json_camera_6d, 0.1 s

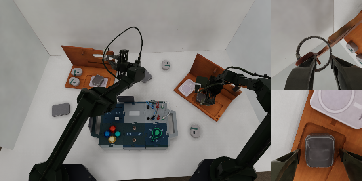R 358 36 911, -11 40 91, 37 -84 41, 68. L -139 -166 911, -77 -38 51, -14 88 45, 22. Camera 871, -2 -46 -89
{"right": {"position": [0.358, 0.036, 0.911], "rotation": [-0.924, -0.378, 0.058, 0.367, -0.835, 0.409], "gripper": 0.068}, "left": {"position": [-0.139, -0.166, 0.911], "rotation": [0.624, -0.270, 0.733, -0.144, 0.883, 0.447], "gripper": 0.022}}

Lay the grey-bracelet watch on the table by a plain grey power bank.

{"right": {"position": [0.357, 0.039, 0.915], "rotation": [-0.924, -0.379, 0.060, 0.368, -0.832, 0.416], "gripper": 0.068}, "left": {"position": [-0.145, -0.158, 0.924], "rotation": [0.615, -0.240, 0.751, -0.156, 0.896, 0.415], "gripper": 0.021}}
